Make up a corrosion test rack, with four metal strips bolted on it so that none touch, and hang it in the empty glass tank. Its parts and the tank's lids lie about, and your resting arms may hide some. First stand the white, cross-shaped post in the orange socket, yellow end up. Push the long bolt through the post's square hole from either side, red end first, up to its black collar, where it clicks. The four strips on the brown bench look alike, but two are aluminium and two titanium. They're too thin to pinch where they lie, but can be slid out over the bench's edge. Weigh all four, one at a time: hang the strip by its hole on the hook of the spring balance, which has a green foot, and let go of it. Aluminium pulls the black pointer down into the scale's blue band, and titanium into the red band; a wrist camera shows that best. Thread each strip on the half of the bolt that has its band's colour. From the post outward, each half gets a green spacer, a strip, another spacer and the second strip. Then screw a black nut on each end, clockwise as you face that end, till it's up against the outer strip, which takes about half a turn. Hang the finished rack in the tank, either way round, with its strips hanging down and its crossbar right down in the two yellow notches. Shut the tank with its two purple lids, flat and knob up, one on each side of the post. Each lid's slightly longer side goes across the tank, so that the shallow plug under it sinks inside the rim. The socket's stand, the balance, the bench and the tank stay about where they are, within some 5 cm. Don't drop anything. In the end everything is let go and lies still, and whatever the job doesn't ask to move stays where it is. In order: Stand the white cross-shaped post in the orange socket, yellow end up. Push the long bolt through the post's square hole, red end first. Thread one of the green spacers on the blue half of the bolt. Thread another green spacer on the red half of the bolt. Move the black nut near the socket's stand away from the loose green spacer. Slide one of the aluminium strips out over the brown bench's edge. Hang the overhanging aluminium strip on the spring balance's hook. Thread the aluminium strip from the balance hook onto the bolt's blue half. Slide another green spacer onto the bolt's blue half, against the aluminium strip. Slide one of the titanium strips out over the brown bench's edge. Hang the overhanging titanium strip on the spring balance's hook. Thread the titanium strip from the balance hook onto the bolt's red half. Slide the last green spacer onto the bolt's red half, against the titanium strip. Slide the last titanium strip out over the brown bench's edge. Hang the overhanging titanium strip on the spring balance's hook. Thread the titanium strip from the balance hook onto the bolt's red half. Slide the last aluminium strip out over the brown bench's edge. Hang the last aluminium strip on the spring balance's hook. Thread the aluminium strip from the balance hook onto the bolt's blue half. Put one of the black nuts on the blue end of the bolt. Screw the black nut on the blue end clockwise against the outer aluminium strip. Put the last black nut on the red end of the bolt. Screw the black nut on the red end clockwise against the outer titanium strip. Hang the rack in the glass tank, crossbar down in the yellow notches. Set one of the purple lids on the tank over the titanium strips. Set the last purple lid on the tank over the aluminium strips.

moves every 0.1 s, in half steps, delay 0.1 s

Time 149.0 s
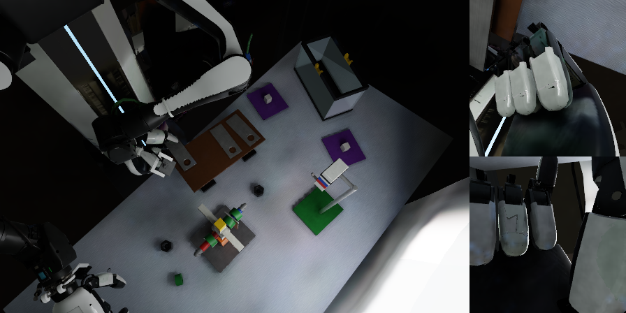C569 R432695235576563517478500598043 L458693335553539575461590480003

L494492504
L491484511
L489470513
L491458513
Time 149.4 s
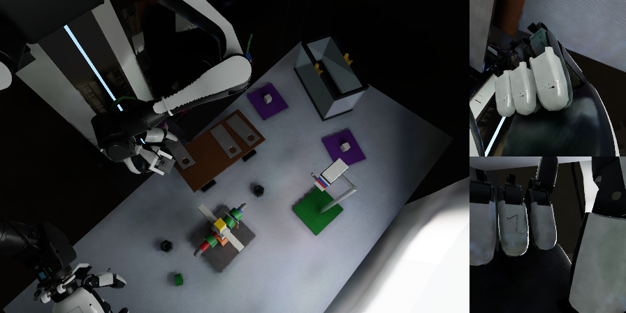C569 R432695235576563517478500598043 L457691337552540576460590480002

L496468504
L502484500
L504494500
L504496500
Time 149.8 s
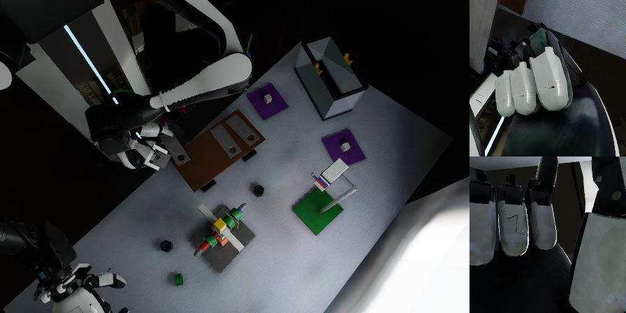C569 R432695235576563517478500598043 L455688337552540575459589480001

L504496500
L504496500
L502496500
hold
hold
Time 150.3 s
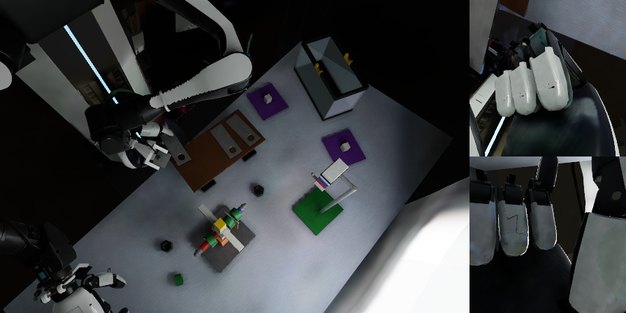C569 R432695235576563517478500598043 L456687337552540575460590480001

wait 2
L503496484492512504500
L504494470482526509500
L506492464477530511500
L504492468477530511500
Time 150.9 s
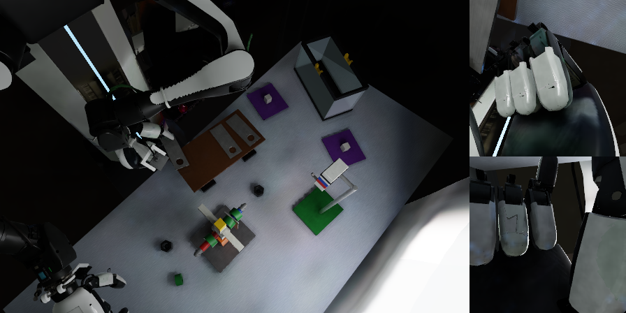C569 R432695235576563517478500598043 L457686332560549563453586478001

L504492468478530509500
L504492466478530509500
L504492464476530507500
L506492466476530505500
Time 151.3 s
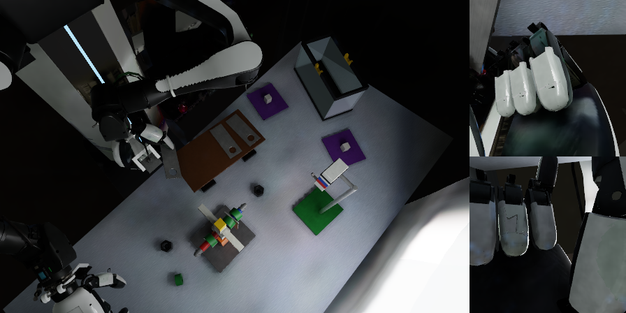C569 R432695235576563517478500598043 L457685326568560543445580477001

L506490468476532503500
L506492468476530503500
L504492470476530501500
L506494472478530499500
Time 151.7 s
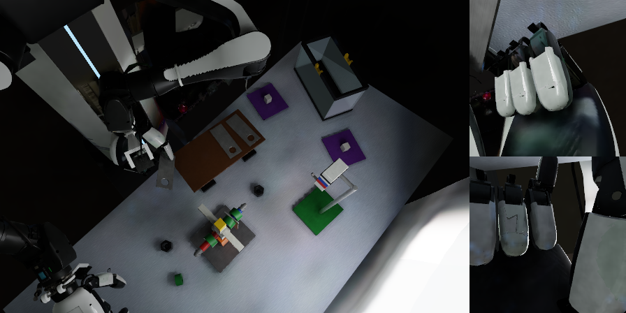C569 R432695235576563517478500598043 L459682316574566511437574476001

L507494474478530497500
L507492474478528497500
L507492474478528495500
L507490474478528493500
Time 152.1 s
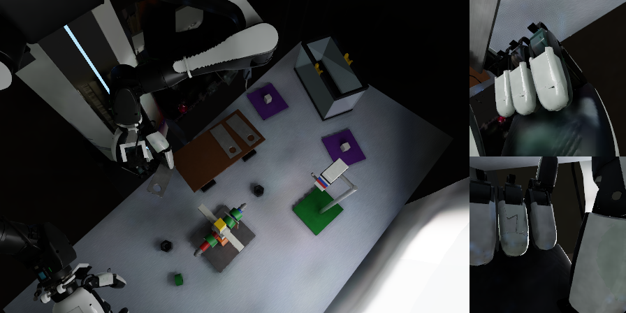C569 R432695235576563517478500598043 L459680310576564486435573478001

L507490476477528491500
L507488478477528491500
L507488480477526489500
L509488479475526489500
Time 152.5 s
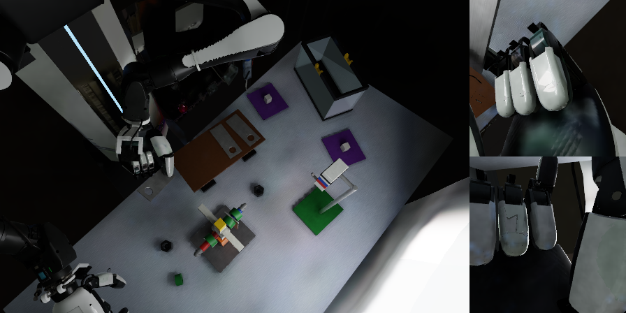C569 R432695235576563517478500598043 L460676304574552457436574479001

L507488478477526487500
L509488479477524485500
L509484479475524485500
L509486483477526485500
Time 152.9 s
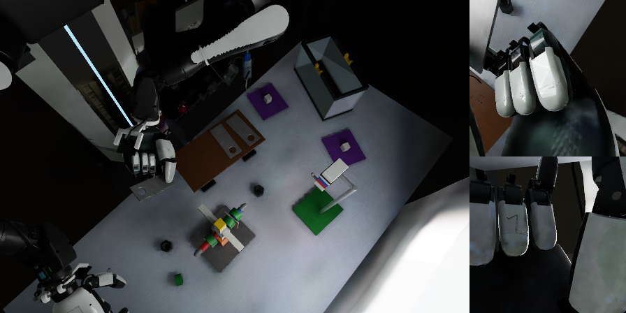C569 R432695235576563517478500598043 L461673299569537438439576477001

L509486485477526483500
L511486485477524483500
L511486485477522481500
L515484485477522481500
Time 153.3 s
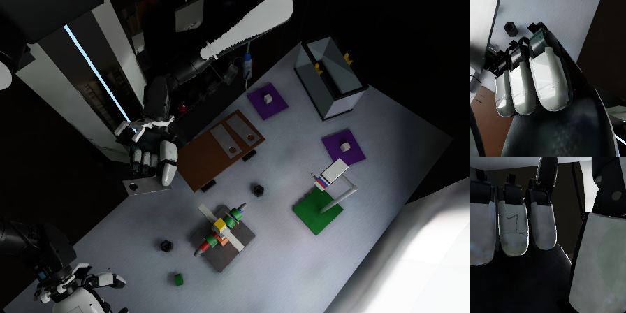C569 R432695235576563517478500598043 L460668296558517421443578475001

L513486487479524479500
L513486489479524479500
L514488491479524479500
L514488491479524477500
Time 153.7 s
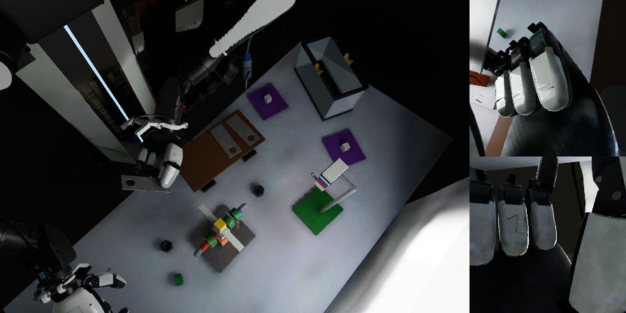C569 R432695235576563517478500598043 L461663293542493410450581470001

L516490493481524477500
L516490493481524477500
L512496497489514485500
L510504499498504494500
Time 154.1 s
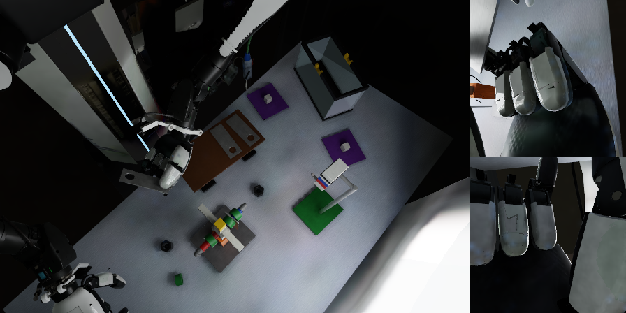C569 R432695235576563517478500598043 L463660291527476407457583466001

L504506502
L500506502
L502506502
L502504500
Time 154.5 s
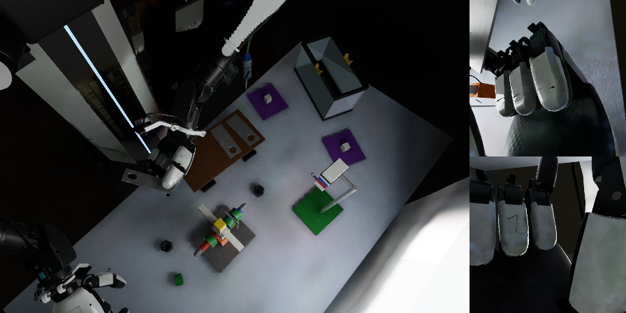C569 R432695235576563517478500598043 L463660291526476407457583466001

L500504500
hold
hold
L500496500493510490500
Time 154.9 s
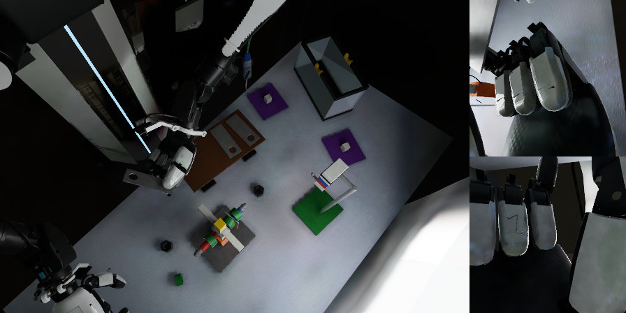C569 R432695235576563517478500598043 L464661291526476407457584466001

L502490500485520479500
L512490499482524473500
L518492499484522473500
L518496499484522473500
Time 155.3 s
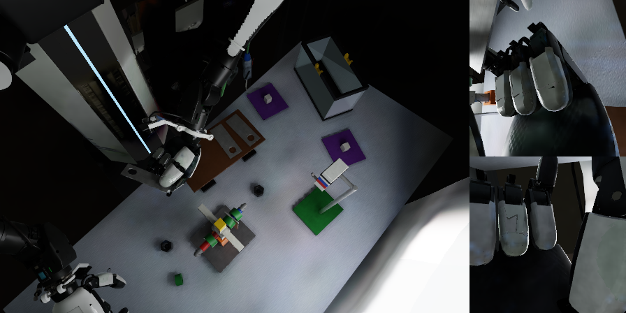C569 R432695235576563517478500598043 L463659292505464407464586464001

L516494499484522471500
L516498501486522467500
L520500501488520469500
L518500501488518469500
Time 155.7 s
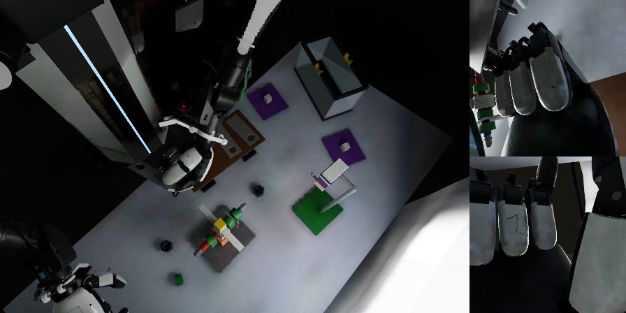C569 R432695235576563517478500598043 L464659293481456412476589461001

L516498501488518467500
L518500501490518467500
L520502501490516465500
L520502501490514465500
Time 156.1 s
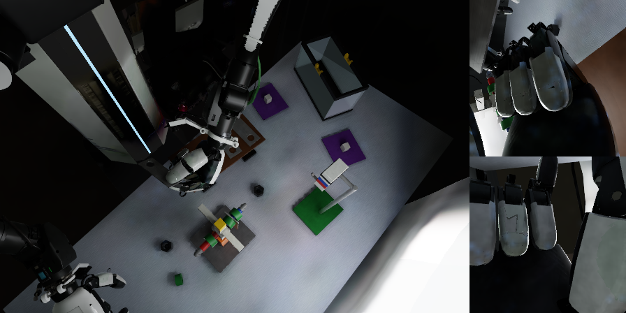C569 R432695235576563517478500598043 L467660294459457419492590457001

L518502501490512465500
L516504501490510463500
L516506501490510461500
L514506503488512459500
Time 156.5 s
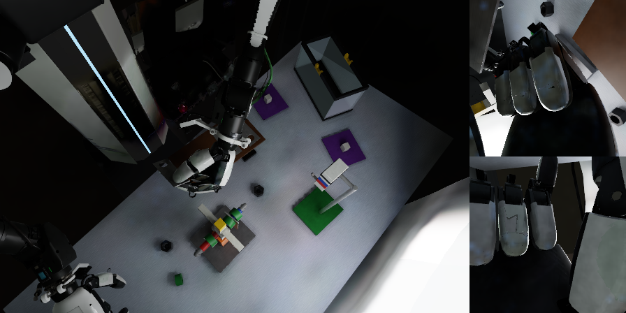C569 R432695235576563517478500598043 L470662295442466426511587452001

L516504501488510461500
L512504503488510463500
L510506505490510463500
L512504503490508465500
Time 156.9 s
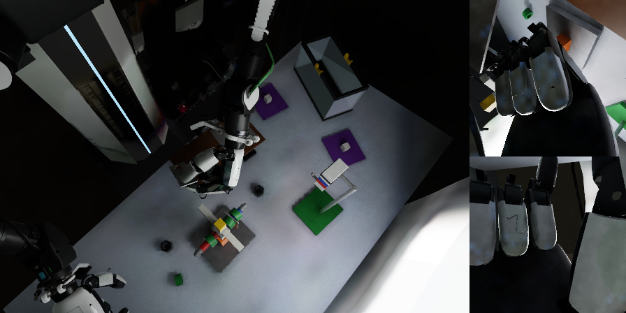C569 R432695235576563517478500598043 L474664295429479433530577444001

L514502499488506465500
L514504501488506465500
L512506503488506463500
L514506503488506463500
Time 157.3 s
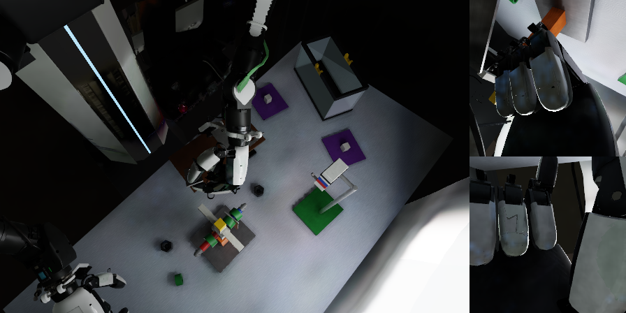C569 R432695235576563517478500598043 L477666296423494437546562437001

L514504501488506465500
L514504501488506465500
L514506501488506465500
L512506503488506467500
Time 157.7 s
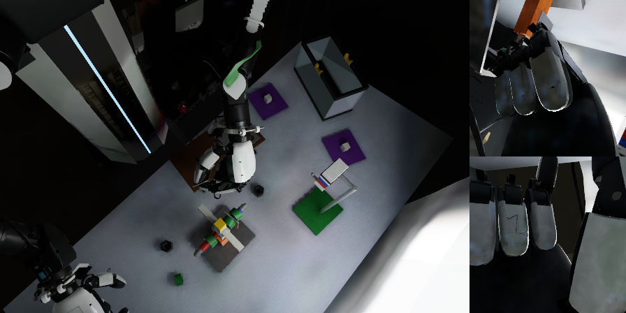C569 R432695235576563517478500598043 L481667295420509441557542430001

L510506503490506473500
L508506504495504478500
L510506503495502478500
L510504501493504476500
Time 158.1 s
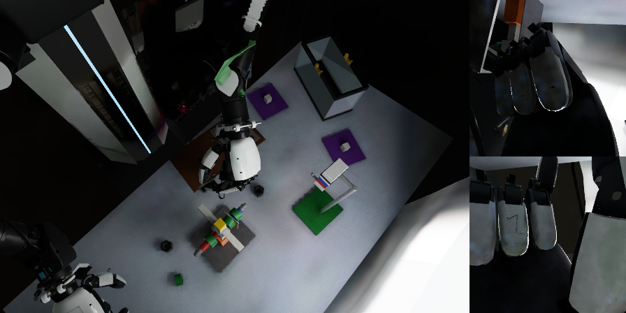C569 R432695235576563517478500598043 L483668296421519442561529426001

L510504503493504476500
L504502502497502486500
hold
L496498500
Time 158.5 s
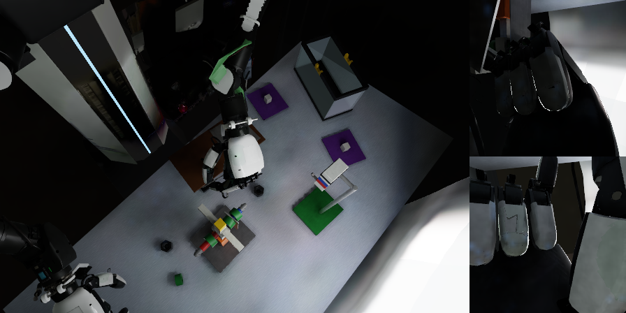C569 R432695235576563517478500598043 L486669296423528443563518424001

L496500500
L496500500
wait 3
L508504502497504484500
L518510503494506468500
L522510503492506462500
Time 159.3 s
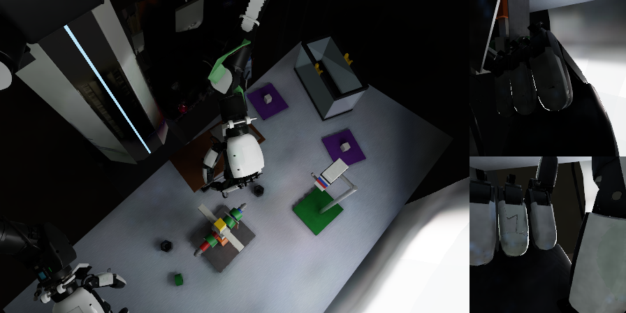C569 R432695235576563517478500598043 L487670296425535444563510423001

L522510503492506462500
L520514503494506462500
L522518505496504462500
L522516505498504462500
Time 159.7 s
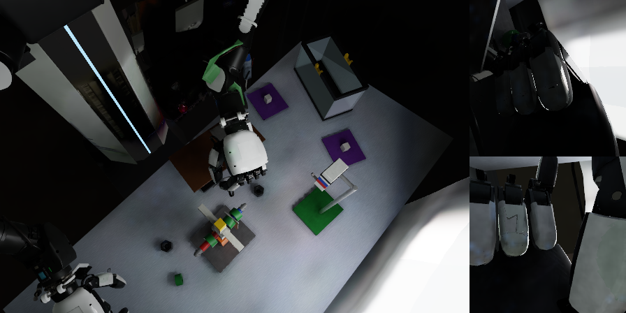C569 R432695235576563517478500598043 L492672297434550444560491420001

L522514505498504462500
L524514503498504462500
L524518505500504462500
L526518505502504464500
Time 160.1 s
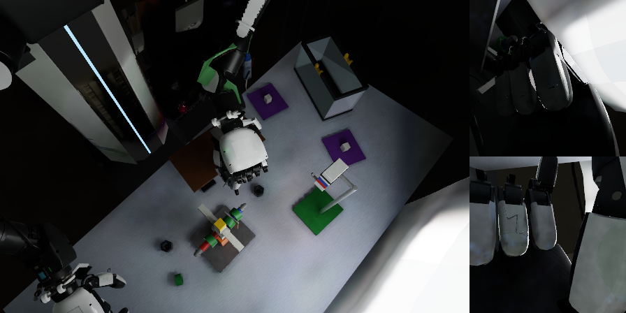C569 R432695235576563517478500598043 L498675298451568446551472419001

L526518505504502464500
L530518504504502462500
L530518504504502462500
L530518506506502462500
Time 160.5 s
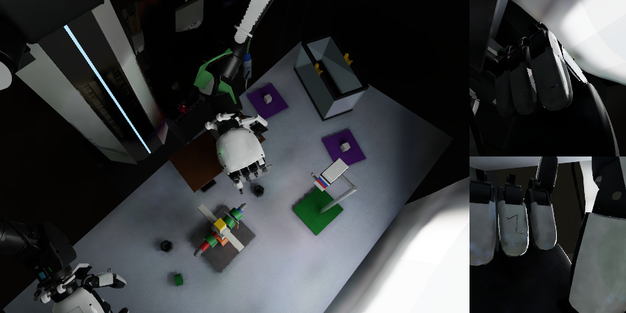C569 R432695235576563517478500598043 L503678299468580449542463417001

L532518506506502464500
L532518504508502463500
L534520506510500463500
L532518504510500463500
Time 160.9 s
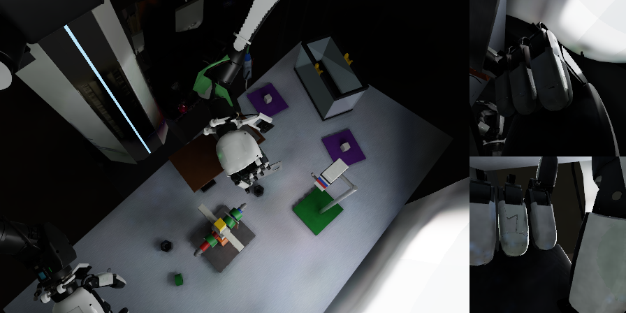C569 R432695235576563517478500598043 L510681301494589455528458414001

L532518506510500463500
L532518504512500465500
L532518506512500465500
L532516506514500465500
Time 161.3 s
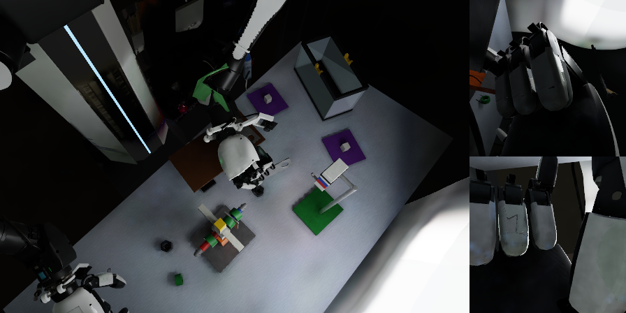C569 R432695235576563517478500598043 L516684302515591462518460410001

L534518506516498463500
L536516504516498465500
L534518504516498467500
L536516504516498467500
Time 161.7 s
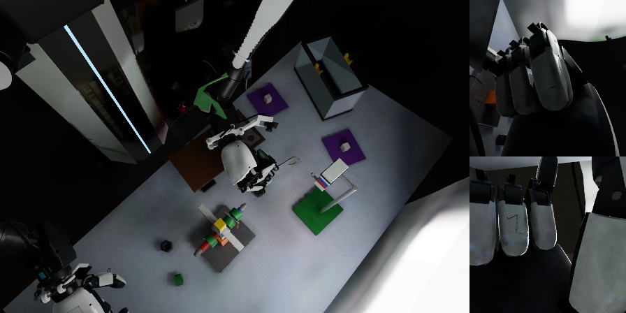C569 R432695235576563517478500598044 L524686304542587474508468406001

L538516502518498467500
L538514498518498469500
L536514494516498473500
L528512494513498479500
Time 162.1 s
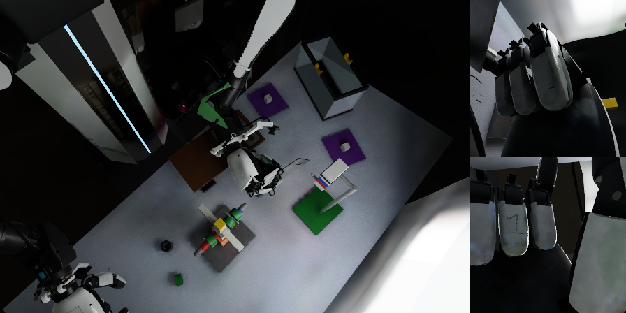C569 R432695235576563517478500598044 L531689304560578485503479402001

L522508491507500488500
L515504487502500494500
L515500487
L515500487502500496500
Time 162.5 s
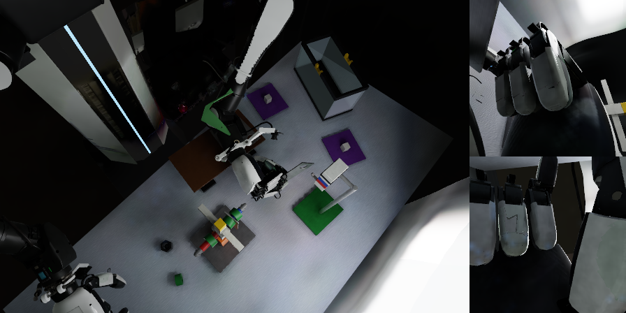C569 R432695235576563517478500598044 L534690303564576488502482402001

L515498487
L515498487502500496500
L513498489
L508498492
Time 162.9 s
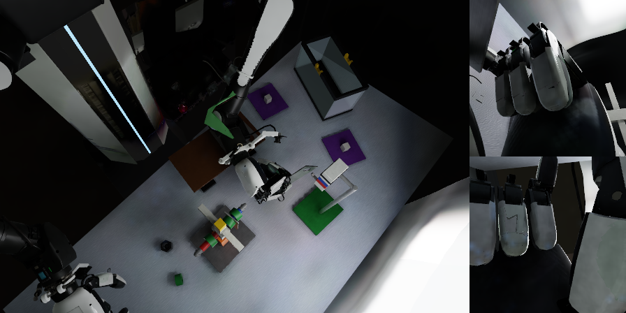C569 R432695235576563517478500598044 L537691301566575489502484401001

L504498496
L502498496
L504498498
L504498498
L502498498
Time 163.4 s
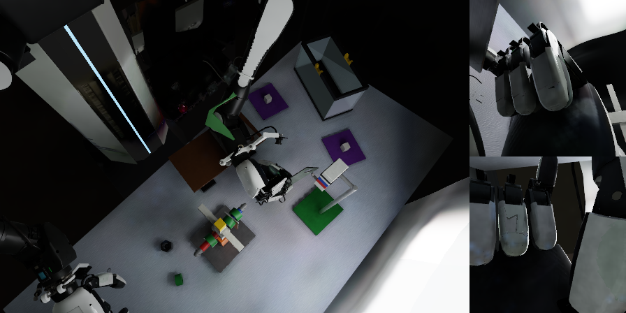C569 R432695235576563517478500598044 L537691301566574489502484401001

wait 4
L500498500504490500500
L498498502506482502500
L494500498506478504500
L492500498506478504500
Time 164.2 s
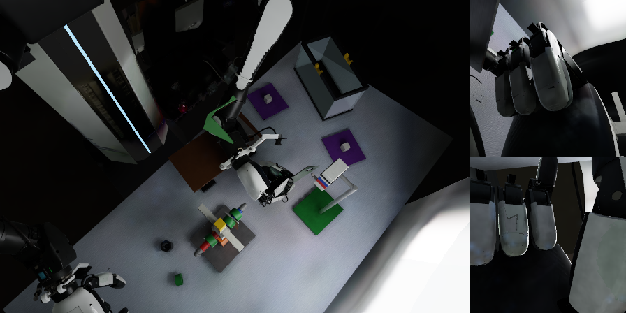C569 R432695235576563517478500598044 L538690301567574498510487401001

L496502492502488504500
L501500488
L511500483
L519500479
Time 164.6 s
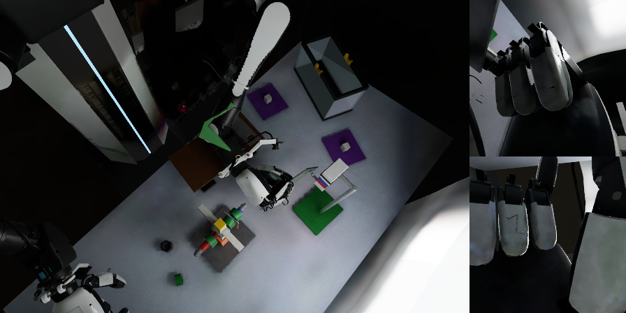C569 R432695235576563517478500598044 L537690299566575504517490402001

L523500477
L521500477
L511504485
L504508494
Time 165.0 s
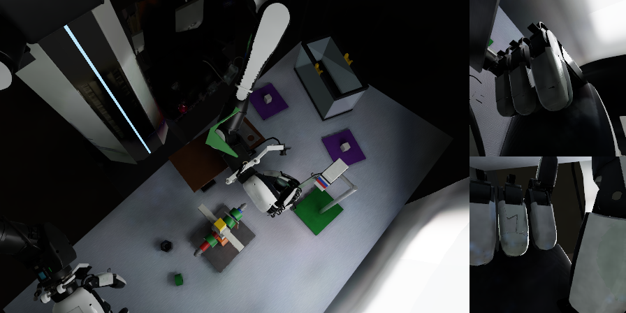C569 R432695235576563517478500598044 L541690296566575504518489402001

L498518500
L498522502
L498524502
L498518504
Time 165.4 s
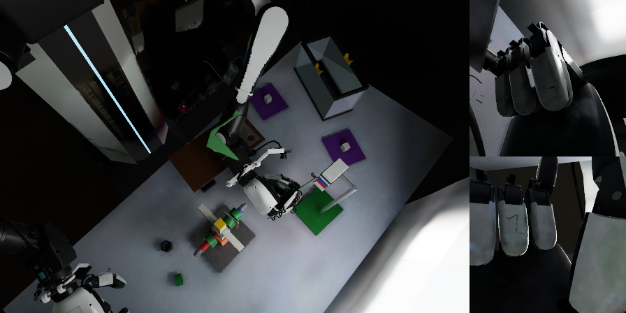C569 R432695235576563517478500598044 L542692294566575503518489402001

L498516504
L498516504
L498518504
L498520504
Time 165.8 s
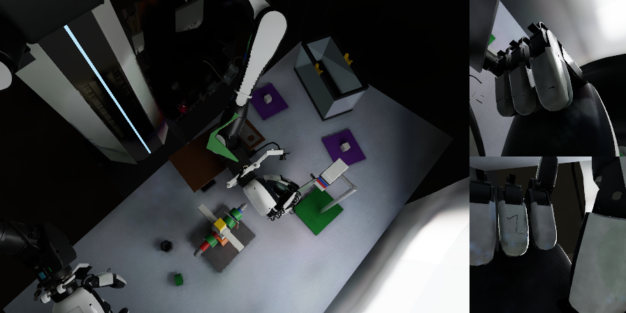C569 R432695235576563517478500598044 L541695295566575503518489402001

L498514504
L498508504
L500504502
L500504502
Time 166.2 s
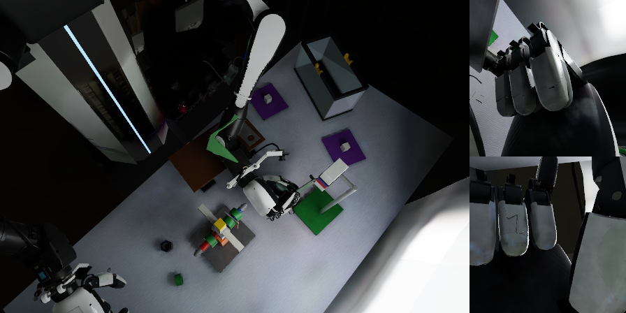C569 R432695235576563517478500598044 L541696295566575503518489402001

L498504502
L498504502
hold
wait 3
L500500500500500500530
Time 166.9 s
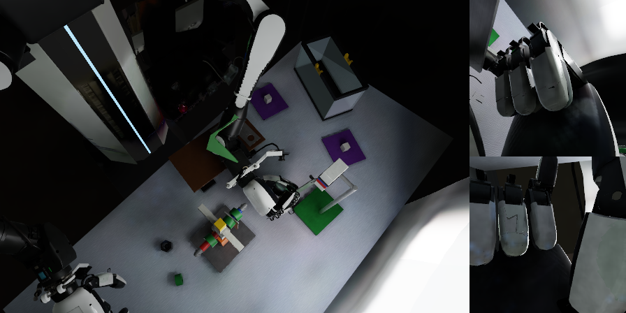C569 R432695235576563517478500598044 L541696295566575504518489402001

L500500500500500500530
L500500500500500500523
L500500500500500500515
L500500500500500500510
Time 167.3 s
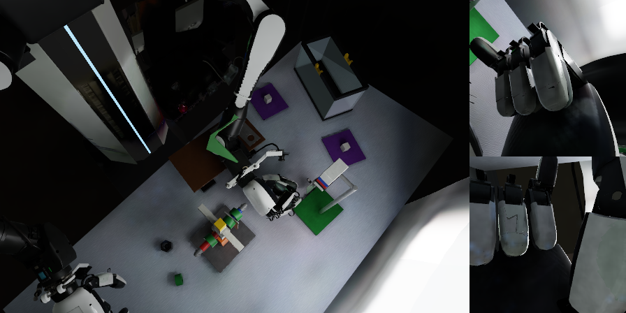C569 R432695235576563517478500598044 L541696295566575504518489402021

L500500500500500500507
L500500500500500500506
L500500500500500500506
L500500500500500500505
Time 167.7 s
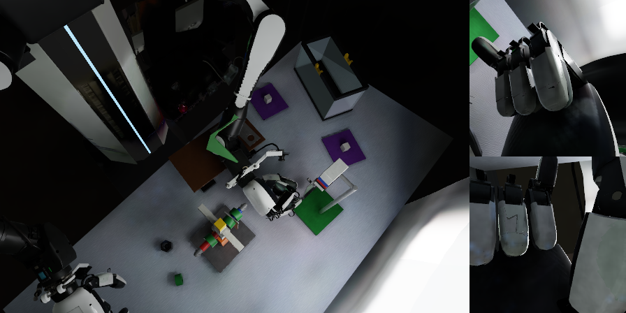C569 R432695235576563517478500598044 L541696295566575504518489402023

L492494500502498498511
L484490499502498498511
L478492495500498500509
L478492493500500500507
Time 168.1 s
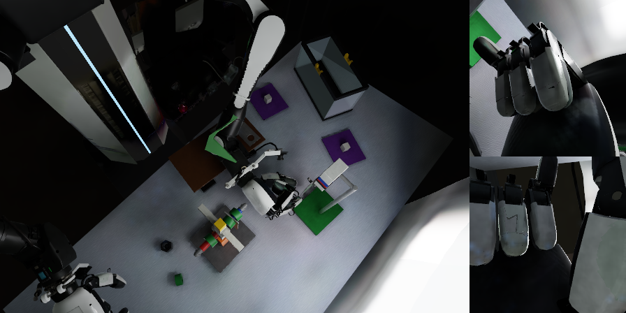C569 R432695235576563517478500598044 L541696296568574506519490402028

L490492495508494496506
L502490500515486489506
L506490496515482487505
L508490496515480487505
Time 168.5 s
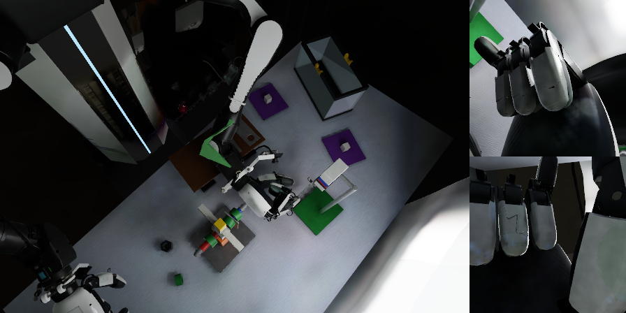C569 R432695235576563517478500598044 L540694296572567518526498403029

L502494494508488494505
L498498494500496498505
L498498496500500500505
L500498498500500500505
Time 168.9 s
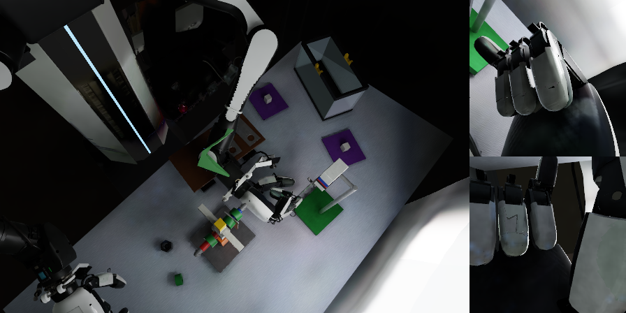C569 R432695235576563517478500598044 L540693296573565524531501405029

L500498498500500500505
L500498498500500500505
L500498498500500500505
L500498500500500500505
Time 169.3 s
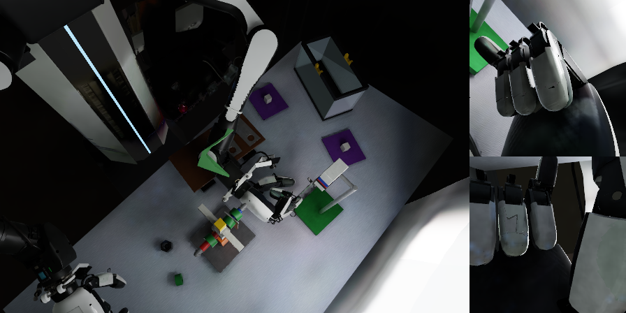C569 R432695235576563517478500598044 L540693295573564524531501405030

hold
hold
hold
hold
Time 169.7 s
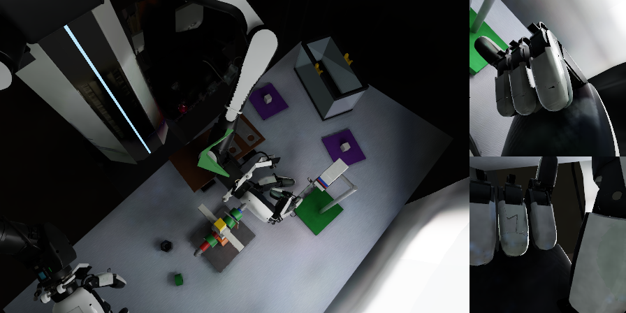C569 R432695235576563517478500598044 L540693295573564524531501405030

hold
hold
hold
hold
hold
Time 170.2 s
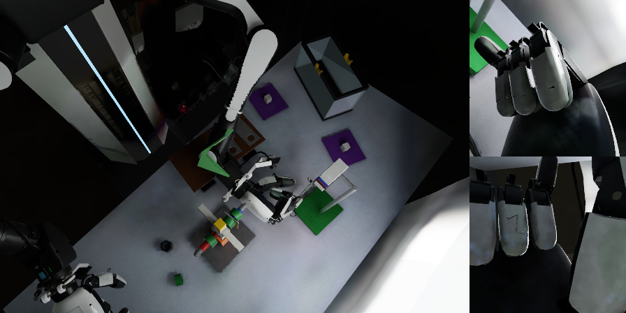C569 R432695235576563517478500598044 L540693295573564524531501405030

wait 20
L520506505
L543510512
L549510515
L547508519
L529506512502500500468
